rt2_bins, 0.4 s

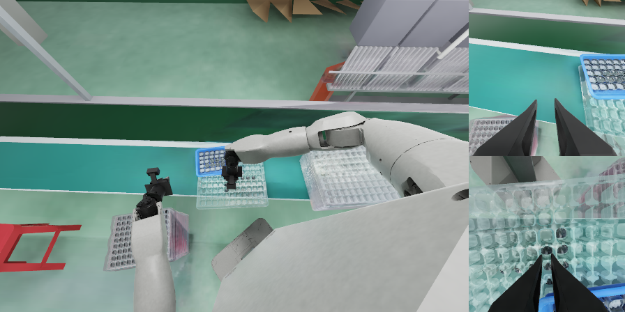R 410 -145 42, -25 22 -94, 64 77 0, 14. L 592 118 144, 65 -39 -65, -52 -86 0, 29. Base. Head -38 63. Camera 185 10 900, 35 -27 -89, -62 -78 -1

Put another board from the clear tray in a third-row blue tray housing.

0 125 130 123 130 129 126 217 128 128 128 128 128 128 170 128 128 128 128 128
